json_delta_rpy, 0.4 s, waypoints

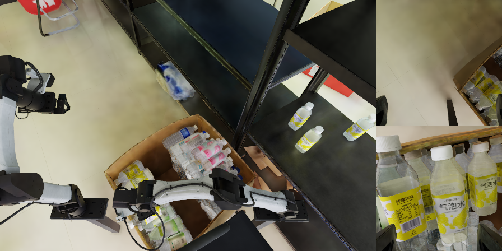R 21 156 2, 17 24 -96, 87 42 26, 70. L 274 446 304, 46 1 -89, 0 -100 -2, 98. Camera -194 -25 914, 54 0 -84, 1 -100 1

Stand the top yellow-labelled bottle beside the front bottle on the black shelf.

{"right": {"position": {"x": -18.7, "y": 13.9, "z": -16.3}, "rotation": {"roll": 0.2, "pitch": 1.4, "yaw": 4.7}}}
